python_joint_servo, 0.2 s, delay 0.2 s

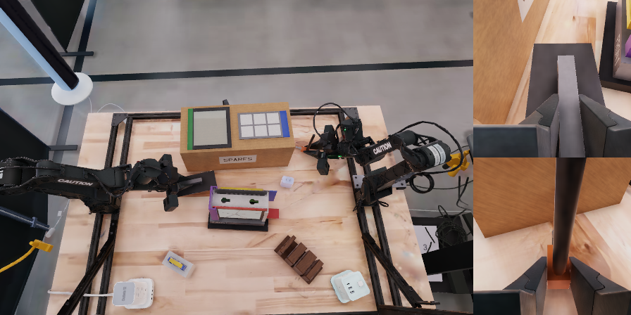R joints -72 84 6 33 -43 -33, 191 -269 26, 27 82 -51, 95 -32 -1, 16. L joints 10 62 11 16 0 0, 56 173 71, 16 -81 -57, -98 -19 0, 14. Camera -291 9 1034, 41 -1 -91, -3 -100 -1
right.servo_j([-1.256, 1.464, 0.110, 0.580, -0.755, -0.582])
right.gripper.move(0.016)
left.servo_j([0.180, 1.074, 0.186, 0.278, -0.001, 0.005])
left.gripper.move(0.014)

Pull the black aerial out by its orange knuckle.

right.servo_j([-1.261, 1.548, 0.098, 0.669, -0.757, -0.589])
right.gripper.move(0.000)
left.servo_j([0.183, 1.121, 0.164, 0.345, 0.004, 0.006])
left.gripper.move(0.000)
